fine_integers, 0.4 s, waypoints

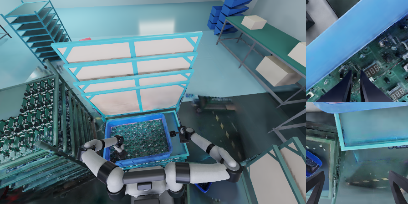R 314 -298 212, 3 -2 -100, 100 0 3, 89. L 233 242 34, -28 17 -95, 58 81 -3, 11. Camera -76 -41 1218, 61 -3 -79, -8 -100 -2
31413,-29788,21216,22016,21902,119,8931,23328,24154,3400,-8664,-26842,-1048,1103

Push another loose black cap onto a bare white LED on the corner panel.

31396,-29751,21196,21993,21931,165,8950,26859,22239,5377,-5789,-27524,-679,1049
